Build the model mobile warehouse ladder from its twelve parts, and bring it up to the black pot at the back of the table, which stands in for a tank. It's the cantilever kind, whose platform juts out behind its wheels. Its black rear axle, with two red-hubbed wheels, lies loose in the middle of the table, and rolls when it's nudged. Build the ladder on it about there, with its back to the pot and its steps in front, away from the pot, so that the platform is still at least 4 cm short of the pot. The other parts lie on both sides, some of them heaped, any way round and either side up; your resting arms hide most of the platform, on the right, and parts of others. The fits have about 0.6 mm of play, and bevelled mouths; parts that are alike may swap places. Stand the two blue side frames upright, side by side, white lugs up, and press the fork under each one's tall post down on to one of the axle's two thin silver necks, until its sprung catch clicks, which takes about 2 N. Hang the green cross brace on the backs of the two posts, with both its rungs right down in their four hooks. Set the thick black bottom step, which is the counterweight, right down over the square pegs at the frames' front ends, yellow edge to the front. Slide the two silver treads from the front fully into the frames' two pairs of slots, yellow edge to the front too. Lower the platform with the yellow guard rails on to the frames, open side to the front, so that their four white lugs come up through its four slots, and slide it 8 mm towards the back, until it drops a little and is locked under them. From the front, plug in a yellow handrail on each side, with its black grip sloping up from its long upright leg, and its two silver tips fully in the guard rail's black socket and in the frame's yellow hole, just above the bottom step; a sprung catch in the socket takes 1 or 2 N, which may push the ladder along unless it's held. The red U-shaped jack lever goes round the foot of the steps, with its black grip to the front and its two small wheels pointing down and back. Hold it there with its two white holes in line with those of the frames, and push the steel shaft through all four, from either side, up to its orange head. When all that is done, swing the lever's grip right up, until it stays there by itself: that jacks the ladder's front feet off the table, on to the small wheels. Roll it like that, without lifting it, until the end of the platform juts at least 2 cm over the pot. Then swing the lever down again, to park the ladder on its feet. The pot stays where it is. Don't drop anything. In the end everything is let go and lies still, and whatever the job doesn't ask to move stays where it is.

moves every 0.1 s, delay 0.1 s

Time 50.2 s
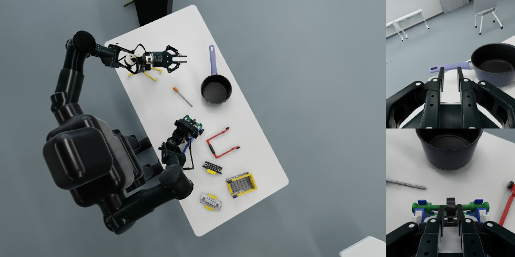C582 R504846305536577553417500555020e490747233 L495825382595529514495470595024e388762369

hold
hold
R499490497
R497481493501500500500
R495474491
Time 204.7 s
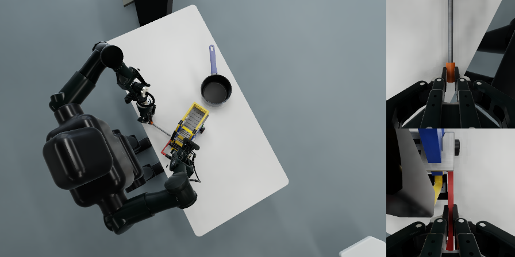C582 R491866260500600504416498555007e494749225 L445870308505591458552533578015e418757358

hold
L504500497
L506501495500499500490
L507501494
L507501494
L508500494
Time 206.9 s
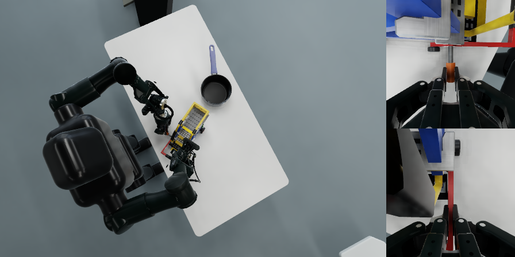C582 R491866260500600504416498555007e494749225 L467870293506591458552533579015e432762343

L506500496
L506499496
L507499495
L506500496
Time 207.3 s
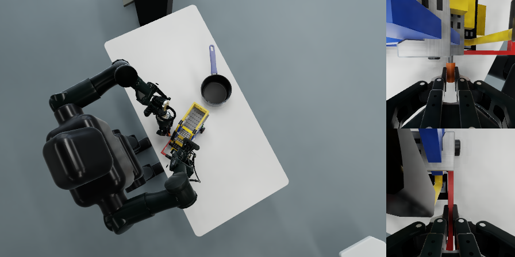C582 R491866260500600504416498555007e494749225 L470870291506591458552533579015e433763341

L507500495
L508499494
L506499496
L503499498
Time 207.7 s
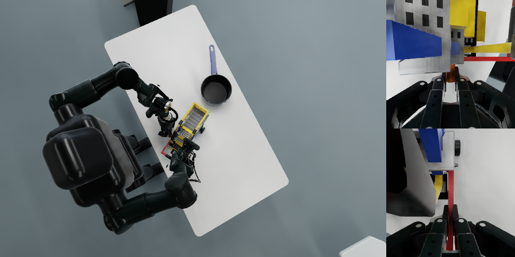C582 R491866260501600504416498555007e494749225 L472870290505591458552533579015e435763339

L501499498e502497497
L501500499
hold
hold
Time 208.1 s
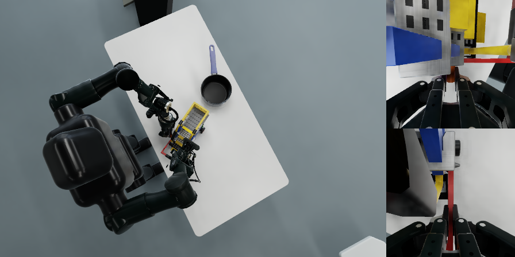C582 R491866260500600504416498555007e494749225 L472870290506591458552533579015e435763338

hold
R500502500503500498493
R500504500506500496493
R500502499504500498514
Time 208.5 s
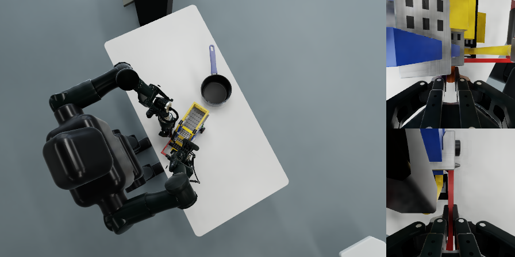C582 R491867260503600507416499554007e494749225 L473870290506591458552533579015e435763338

R500500499501500500505
R500500500
hold
hold
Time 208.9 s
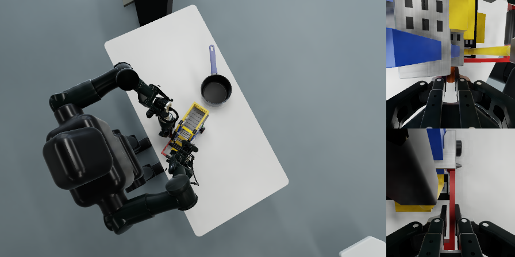C582 R490867260503600509416498554013e495749224 L473870290506591458552533579015e435763338

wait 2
R500491499
R500481499
R500472500
R500469500501501499500
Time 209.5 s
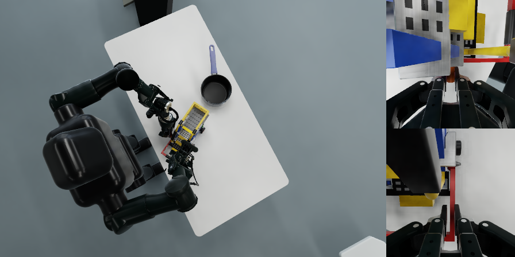C582 R490862260503600508416498554012e494745222 L473870290506591458552533579015e435763338

R494476497504504501516
R487485494507507503515
R482495492509511505510 L500500500500500501514
R479500491511513506500 L500500500500500501510
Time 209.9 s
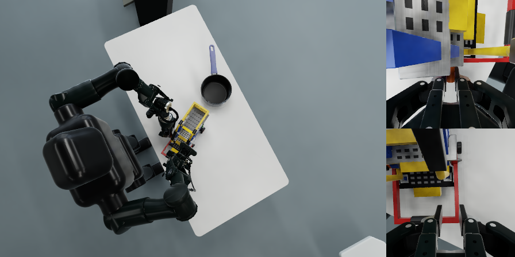C582 R487854258502599516420492560026e494739215 L473870289506591458552533579015e435762338

R478504489511514507500 L499491503500500500508
R478504489511514508500 L499482507
R480504490511514508500 L501474512
R482504490511515508500 L501470514501499499500
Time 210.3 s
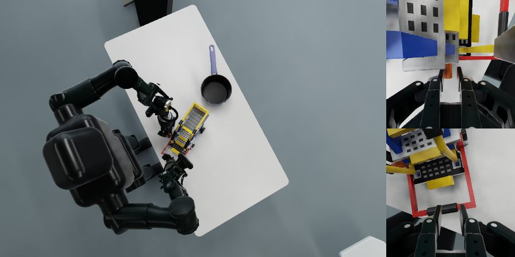C582 R480855256498595530432477570027e497742205 L472867290505590457552534578024e435760339

R484504492510514507500 L505473523502498497500e493470508
R485504492509513506500 L509478531504497496500e493472507
R489503494506509505500 L507487527504498497500
R491504494505508505500 L509490526503498496500
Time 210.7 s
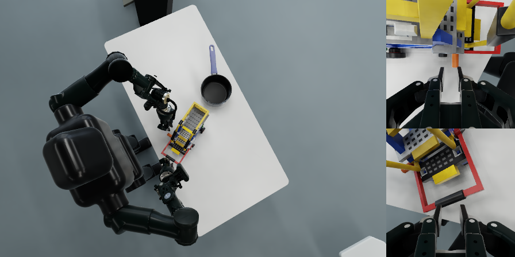C582 R473856253497589546451459577027e498749194 L474856299509591460551530581024e432749343

R494503497507509504500 L509491532504497495500
R491504495507509505500 L511489538505496494500
R494502496504506503500 L507493525503498496500e496488502
R495502497504506503500 L507494525503498496500e496489501
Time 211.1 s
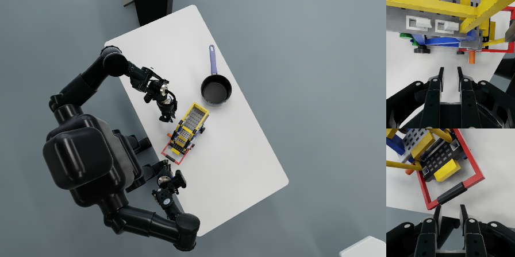C582 R471857252498584555462449577027e498754188 L478852310517592465550522584024e428744347

R495502499506508504500 L509492530504497496500
R494504497507509505500 L511490536505496495500
R496503497504506503500e495513482 L507493525503498496500
R498503497504506503500e493514481 L507493525503498496500
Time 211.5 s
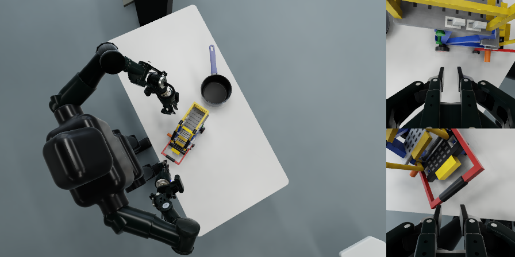C582 R469857252500579561472441576027e497759183 L481849320524592470549515586024e426741348

R497502498506509504500 L509491531504497495500
R497504497506510504500 L511490538505496494500
R497503498504506503500 L507493526503497497500
R499503498504506503500e492512485 L507493525503498497500
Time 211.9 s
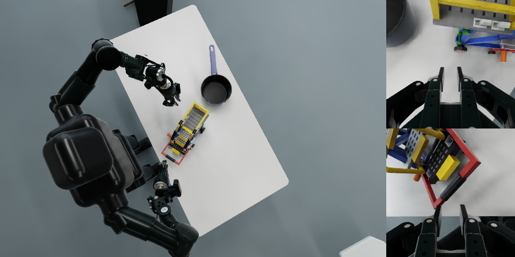C582 R468858252503574567482434573027e494764177 L485845331532591475546508588024e422739351

R500502500506508504500e489515482 L509491531504498495500
R499504497507510505500 L510490538505496494500
R499504497504507503500 L506494525503497497500
R499504497503506503500 L507494525503497497500
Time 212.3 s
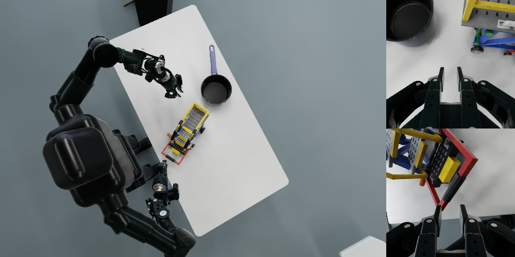C582 R468858252507568573493427568027e491770172 L489842342538590480544501590024e420738353

R501502501506508504500 L509491532504497495500
R501504500507509504500e486517485 L509490539505496494500
R499504499504506502500e488513487 L504495525503498497500
R499505497503506504500 L504496524503498497500
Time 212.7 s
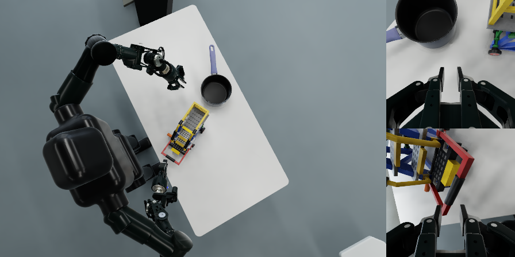C582 R468859253512562578503421562027e488775168 L493838353546588486540494591024e418738355

R502502501506508504500 L507493531503497496500
R502503501507509504500 L509491538504496495500
R499503500504506503500 L505495525503497497500
R500503500504505503500e487511490 L504496525503497497500
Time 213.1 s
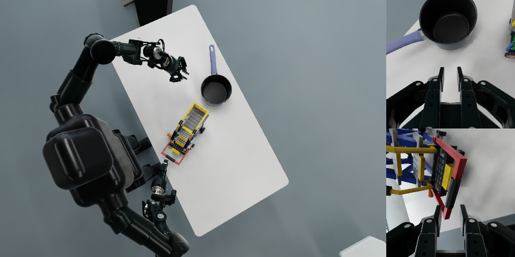C582 R469860253517556581513417555027e484779165 L496835363552585491537487592024e416738356

R503502502506506503500e484513488 L506494528504497496500
R502505498504507503500 L505494530504497497500
R501504499503506503500 L504496524503498498500
R500501501502503502500 L501499515e496506505
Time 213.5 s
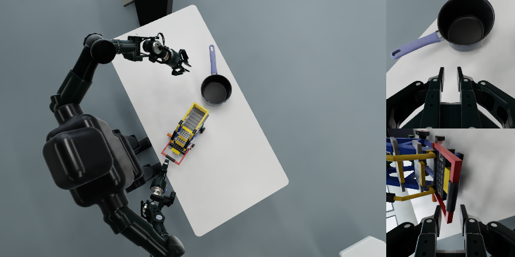C582 R470860254522551583520414547027e479783162 L499832373556582496533482593024e416740357

R501501501502502501500e489506493 L500500511501499499500e496505505
R502501502502503501500e487507491 L501498512501498498500
R501504498501503502500 L501498513
R499502499501502502500 L500499512501498499500
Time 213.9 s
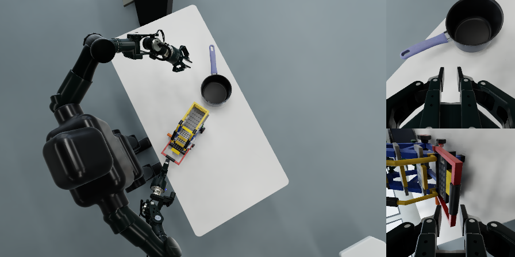C582 R471860255524549584523413544027e476786160 L501831377559581498532479593024e415741358

R501501500501502501500 L500500510
R501501501501502501500e490505494 L500500510501499499500
R502501501502502500500e489505493 L501499510
R500502498 L500500509501499500500
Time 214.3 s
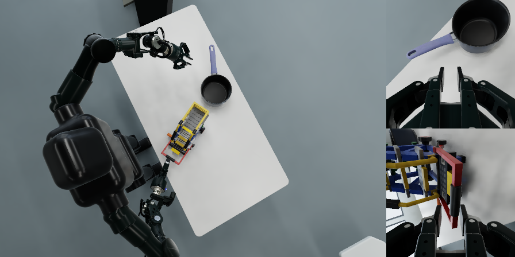C582 R471860256525548584525413542027e474787159 L501830380560580500530478593024e415742358

L499500506
L498502503
Re495502497 L498502502
Re495502497 L498502502
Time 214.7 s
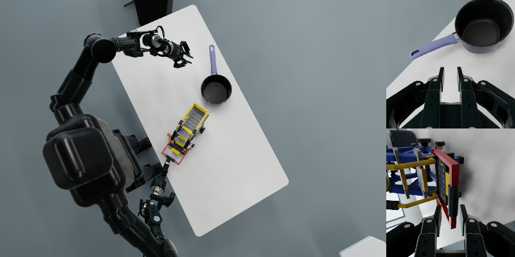C582 R471861255526547584525412541027e472788159 L502829382561579500529477593024e415743358

R499502499 L498502502
L498502502
L499501502
hold
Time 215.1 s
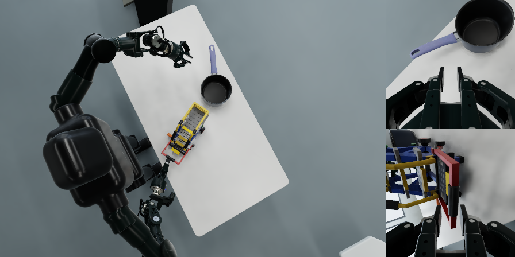C582 R471861255526547584526412541027e472788158 L502829382560580501529477593024e415743358

hold
hold
hold
hold
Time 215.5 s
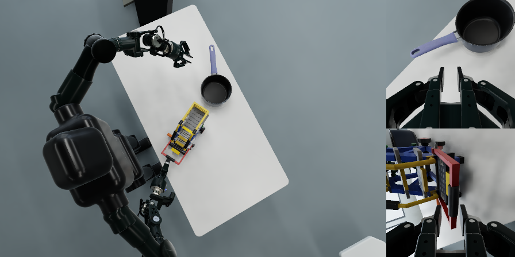C582 R471861255526547584526412541027e471789158 L501829382560580501529477593024e415743358

R502504506500500501500
R503507511
R504505511
R503504509
R503505508
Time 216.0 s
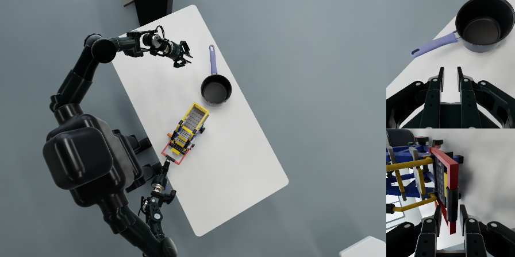C582 R472863258526547584527413541027e472791160 L501829382560580501529477593024e415743358

R503504507e495507502
R502502504e494504499
R500503503
R501504505
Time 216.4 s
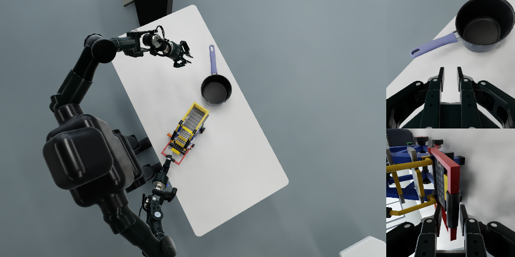C582 R473865261526547584526413541027e471793161 L501829382560580501529477593024e415743358

R502504506
R502503505
R501501503500500501495
R501500501500500501495
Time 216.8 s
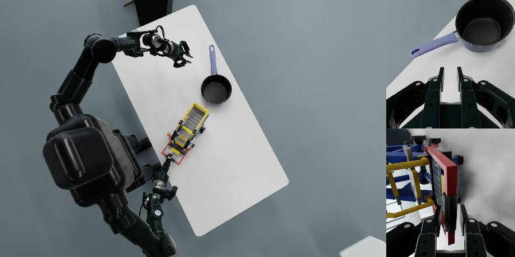C582 R473866262526547584527413541027e470795162 L501829382560580501529477593024e415743358

R502499500500500500490
R501499500500500499490
R501499500500500499490
R500499500500500500491
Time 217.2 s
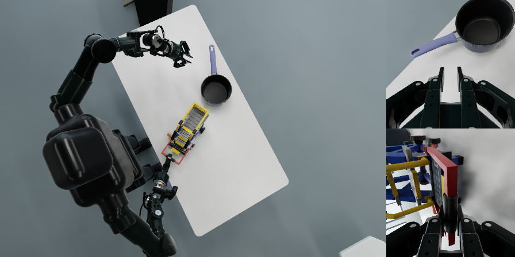C582 R474866263525548584527413541017e471795163 L501829382560580501529477593024e415743358

R500499500500500500495
R500499500500500500495
R500500500500500500495
R500500500500500500505
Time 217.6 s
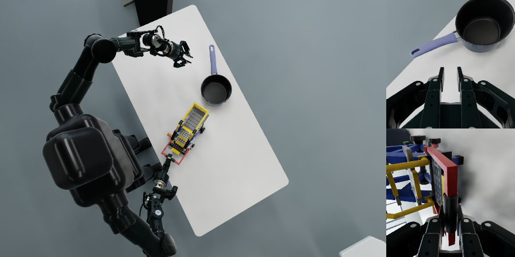C582 R473866263525548584527413541017e471794163 L501829382560580501529477593024e415743358

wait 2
R501495501496500503500
R502489502491500506500
R503485504489500507500
R504484505490500506500
R505483506490500506500
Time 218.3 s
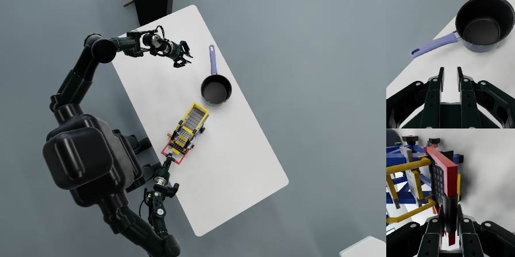C582 R474863263521561577535422552017e475790163 L501829382560580501529477593024e415743358

R505481507490500506500
R506480510491499506500e512493509
R507480512492499505500e512495512
R507481513492500506500
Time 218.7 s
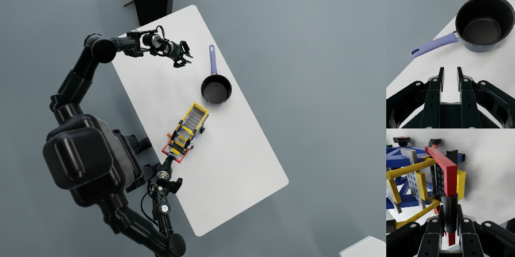C582 R475857265514575565542436564017e481786167 L501829382560580501529477593024e415743358

R507482513491499506500
R508483514491499505500
R509485515492499505500
R509486515492499505500e522481531
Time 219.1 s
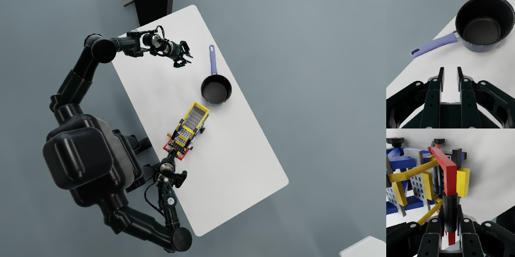C582 R477852268505585553548452573017e488783176 L501829382560580501529477593024e415743358

R508488515491499505500e522477533
R509489514491499505500
R509491514492500505500
R507493510496499502500
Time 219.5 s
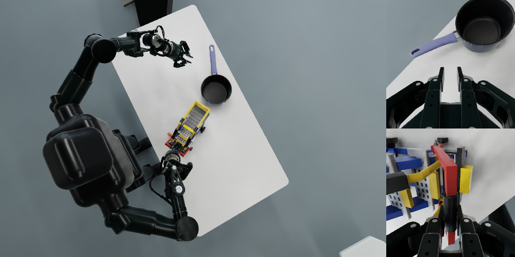C582 R479849272496591540553468578017e496775188 L501829382560580501529477593024e415743358

R506494509496499501500e508477521
R504496507494499503500e507474523
R506496508494499503500
R504497506497499502500
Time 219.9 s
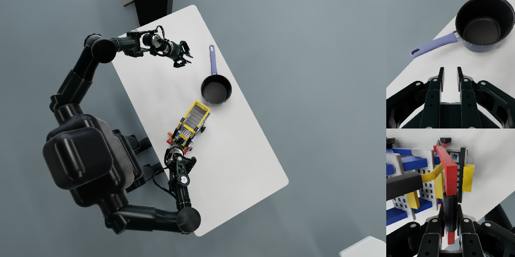C582 R481847274492594534554475581017e499767196 L501829382560580501529477593024e415743358

R502498504499499500514
R501499502500500500506e501493504
hold
hold
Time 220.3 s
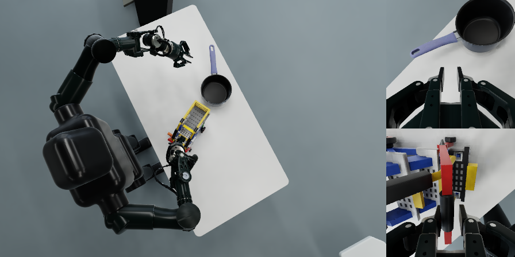C582 R482847276490595531554479582024e499763200 L501829382560580501529477593024e415743358

hold
hold
hold
R501500502
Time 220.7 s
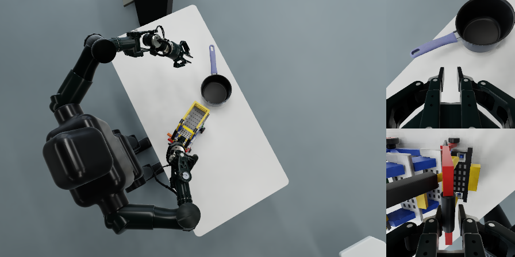C582 R482847276490595531554479582023e499762200 L501829382560580501529477593024e415743358

R503500505498500501500
R503499505
R502499504e500489510
Re500490506
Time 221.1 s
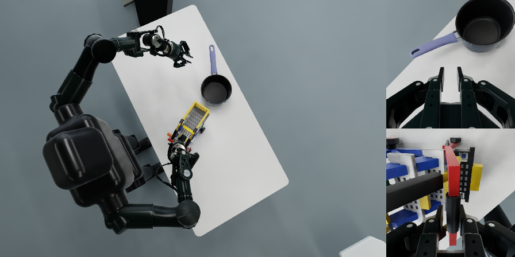C582 R483847277489595529554481582023e499762202 L501829382560580501529477593024e415743358

R503498502
R502499501
hold
hold
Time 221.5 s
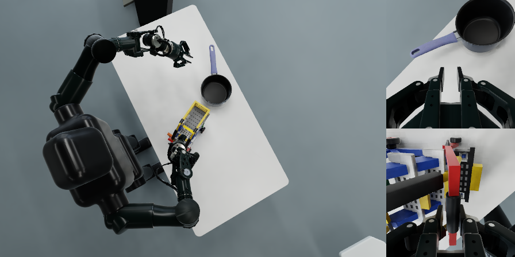C582 R483846278490595529554481582023e499759204 L501829382560580501529477593024e415743358

hold
hold
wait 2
R503500505
R506500509501500499500
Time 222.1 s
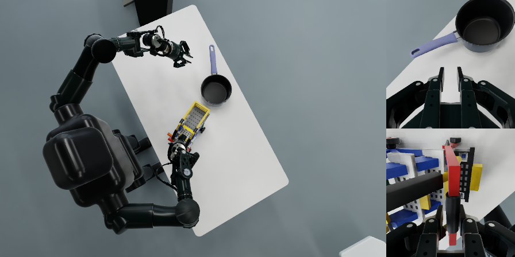C582 R483847278489595529554481582023e499759204 L501829382560580501529477593024e415743358

R509499514
R510499516502500499500e498488516
R511499518e498486519
R513499519502499497500
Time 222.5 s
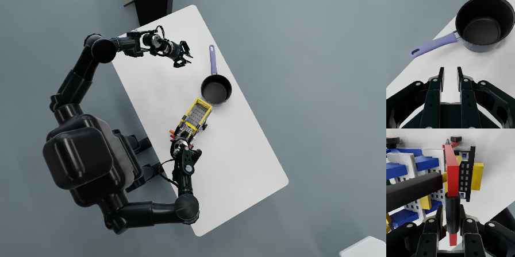C582 R487847283490594531554479581023e499758208 L501829382560580501529477593024e415743358

R513499520502499498500
R510500518502500499500
R506500511e496488515
R504500510e496485515
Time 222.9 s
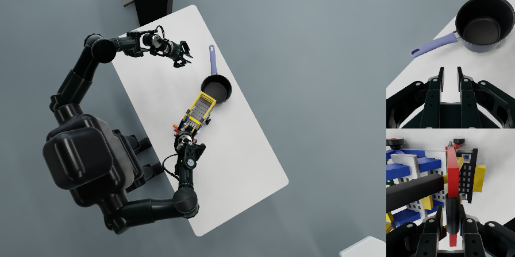C582 R491847290491594534554476581023e498756214 L501829382560580501529477593024e415743358

R509498511501499497500
R506499510
R504500507
R503500506e496492511
